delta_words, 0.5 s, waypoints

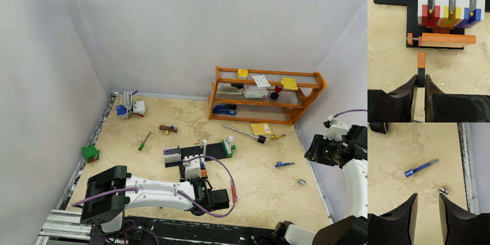R 521 630 334, 17 75 64, 97 0 -25, 31. L 44 733 241, -8 70 71, 98 -7 18, 9. Camera 819, 1 79 62, 100 -2 0

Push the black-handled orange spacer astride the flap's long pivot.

R right 0 tipaway 0 open 1 L left 11 down 42 near 4 tipnear 2 cw 1 tipleft 5 close 9
